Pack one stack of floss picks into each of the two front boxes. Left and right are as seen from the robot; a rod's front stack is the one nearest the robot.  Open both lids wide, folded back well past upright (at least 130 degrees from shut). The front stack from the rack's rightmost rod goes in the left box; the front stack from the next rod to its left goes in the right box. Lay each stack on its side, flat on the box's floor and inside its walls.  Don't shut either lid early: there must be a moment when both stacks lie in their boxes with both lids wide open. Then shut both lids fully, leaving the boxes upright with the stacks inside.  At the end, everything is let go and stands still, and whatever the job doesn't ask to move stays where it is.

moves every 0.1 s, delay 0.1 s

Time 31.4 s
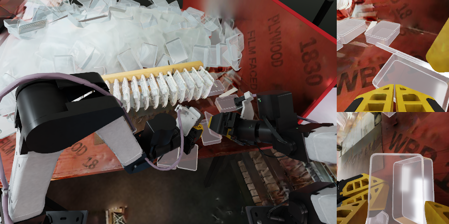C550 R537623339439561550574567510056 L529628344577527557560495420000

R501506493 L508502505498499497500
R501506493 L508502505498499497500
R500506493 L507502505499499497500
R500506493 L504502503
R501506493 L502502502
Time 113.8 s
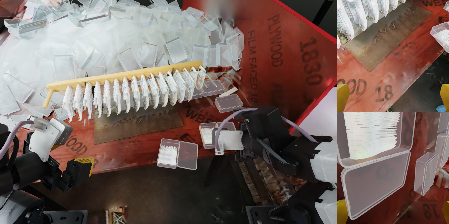C550 R555628339491566574489425566094 L447606311546558568583500444093

R499499500
hold
R496495502502493501500
R493491503502486501500
R490488502503481502500
R486488500504477502500
R483488498505474502500
R482488496505473502500
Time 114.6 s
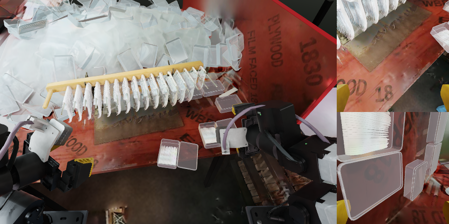C550 R554623341479563575482423561094 L447606311546558568583500444093

R480486494507473502500
R478483492508473503500
R475481492509476504500
R473479492510478504500
R472481493510485505500
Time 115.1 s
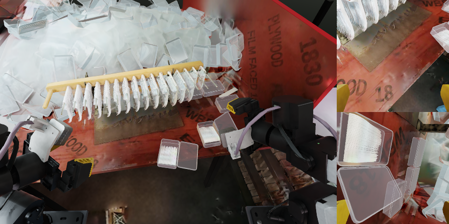C550 R548617341456555571470416546094 L447606311546558568583500444093

R472482494509490505500
R479491495504499505500
R488501496500508505500
R496505499498516505500
R501511500496520505500
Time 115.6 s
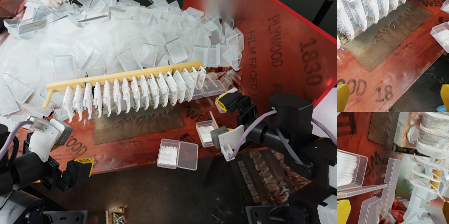C550 R538609339445543572472410532094 L447606311546558568583500444093

R505514501495522504500
R507515502495524504500
R508515502495524504500
R508513503496524505500
R508510503498525505500
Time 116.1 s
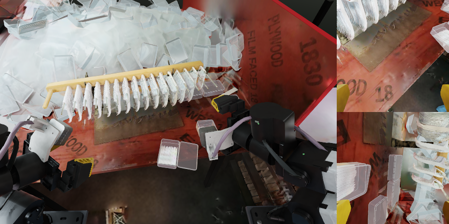C550 R534611339457543579483410540094 L447606311546558568583500444093

R507506503499524506500
R501502502499522505500
R494495501500520505500
R481489496500515504500
R474488490499511503500
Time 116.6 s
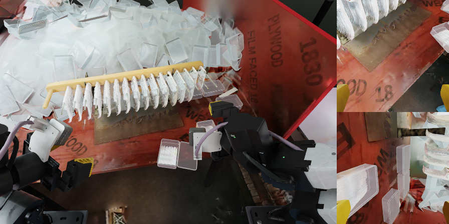C550 R531614337472546584492412546094 L447606311546558568583500444093

R475488490499508503500
R476488485500505504500
R477490478499503503500
R479492477499501503500
R482496474499500503500
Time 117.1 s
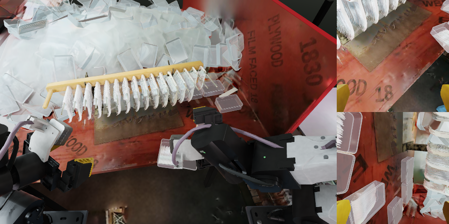C550 R520613329474552582489414551094 L447606311546558568583500444093

R485501469498499501500
R487505467498498500500
R486510470496499499500
R487513474496500498500
R487515477496501497500
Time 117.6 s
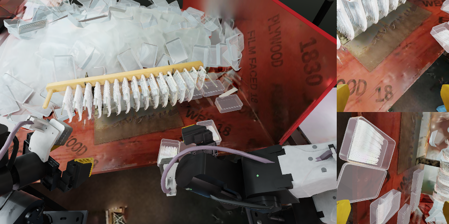C550 R515617315471559575480419555094 L447606311546558568583500444093

R489512482496501499500
R491511488497502500500
R492511491
R494513492498501499500
R494511493
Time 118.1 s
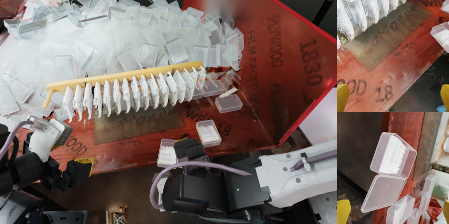C550 R512623309474564572475423559094 L447606311546558568583500444093

R494508496
R494507497
R495507498
R498510499
R501510499
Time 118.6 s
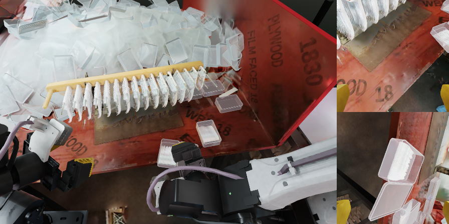C550 R510626308473565571475424560094 L447606311546558568583500444093

R503509499
R505509499
R506508499
R506508499
R506508499
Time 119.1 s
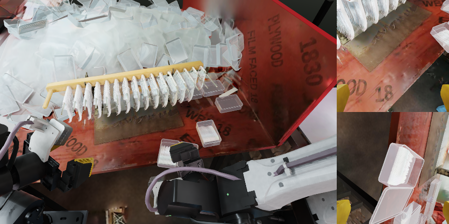C550 R509626308473565571476424560094 L447606311546558568583500444093

R506508499
R506508499
R506508499
R506507499
R504504500
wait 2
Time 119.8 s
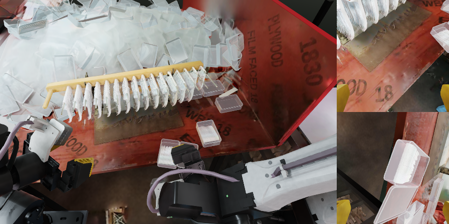C550 R510628308474565571475424560094 L447606311546558568583500444093

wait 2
R506501511500505500500
R512501523499510501500
R515501528498512501500
R515502527497512501500
R512502521497509501500
R511502518497508501500
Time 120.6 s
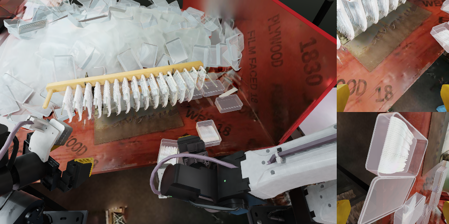C550 R515629316482566573483425563094 L447606311546558568583500444093

R505496513499501499500
R501490509500496498500
R496484505501489497500
R493478503501486497500
R491475502501485499500
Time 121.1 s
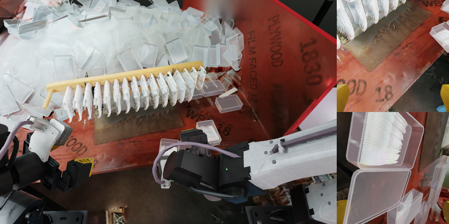C550 R517627320483566573482425564094 L447606311546558568583500444093

R490474502501485500500
R487473502501487504500
R485472502502488507500
R480473503503490510500
R478475504503492512500
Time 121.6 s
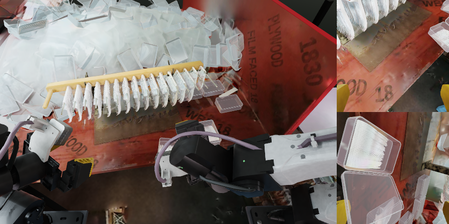C550 R511618321469563572477422558094 L447606311546558568583500444093

R475487503502495512500
R472496501501496511500
R476496498501498508500
R481490496501499506500
R490474487501499507500
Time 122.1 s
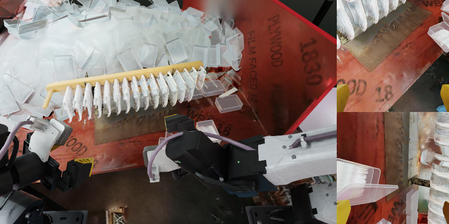C550 R502614322457554572487417554094 L447606311546558568583500444093

R498463483501500507500
R504455480502501507500
R504448481502502509500
R500460489502502508500
R497474497501502507500
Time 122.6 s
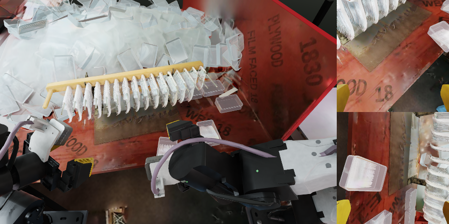C550 R504608313455555570483418554094 L447606311546558568583500444093

R497484501501502505500
R497486501501501504500
R497486501501501504500
R497486501501501503500
R497486501501500503500
R497486501501500503500
R496486501501500503500
R496486501501500503500
R496486501501500503500
R496486501501500503500
R496486501501500504500
R496486501501500504500
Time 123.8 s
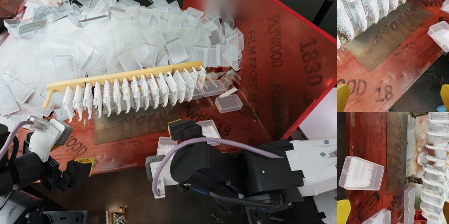C550 R504606313455554571486417554094 L447606311546558568583500444093

R497488501501500503500
R497489501
R497489501
R497490501
R497490501
R498491501
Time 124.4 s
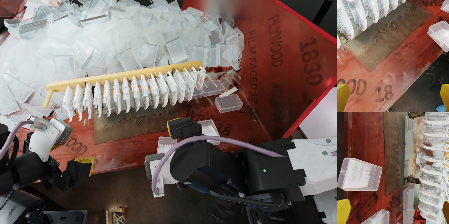C550 R504605313454554571487417554094 L447606311546558568583500444093

R499493501
R499493501
R499493501
R499494501
R499494501
R499494501
R499494501
R499494501
R499495501
R500497501
hold
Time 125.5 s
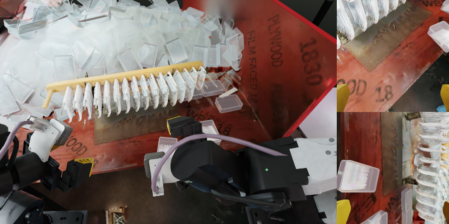C550 R503603313454553571488417554094 L447606311546558568583500444093

hold
hold
hold
hold
hold
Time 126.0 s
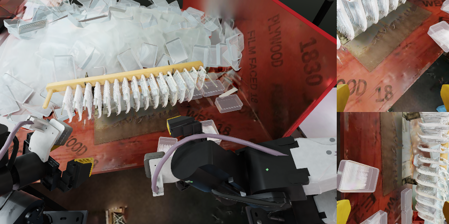C550 R503603313453553571488416554094 L447606311546558568583500444093

hold
hold
hold
hold
hold
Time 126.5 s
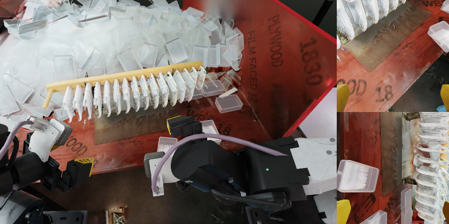C550 R503603313453552571488416554094 L447606311546558568583500444093

hold
hold
hold
hold
hold
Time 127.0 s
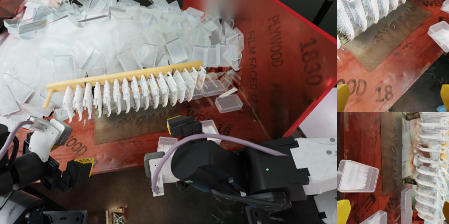C550 R503603313453552571488416554094 L447606311546558568583500444093

done
